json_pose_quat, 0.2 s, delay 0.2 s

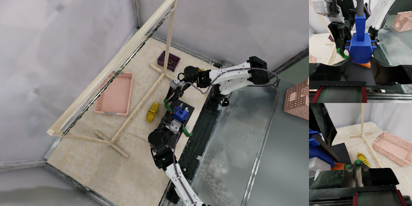R 273 -66 183, 39 91 -17, 92 -39 0, 13. L 180 12 228, -16 -98 -11, -99 16 0, 62. Camera 206 209 1007, 14 -27 -95, -89 -46 0
{"right": {"position": [0.273, -0.066, 0.183], "rotation": [0.355, -0.638, -0.421, -0.539], "gripper": 0.013}, "left": {"position": [0.180, 0.012, 0.228], "rotation": [0.508, 0.482, -0.568, 0.433], "gripper": 0.062}}

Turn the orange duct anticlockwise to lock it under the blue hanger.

{"right": {"position": [0.279, -0.049, 0.185], "rotation": [0.398, -0.599, -0.478, -0.504], "gripper": 0.006}, "left": {"rotation": [0.508, 0.482, -0.568, 0.432], "gripper": 0.022}}
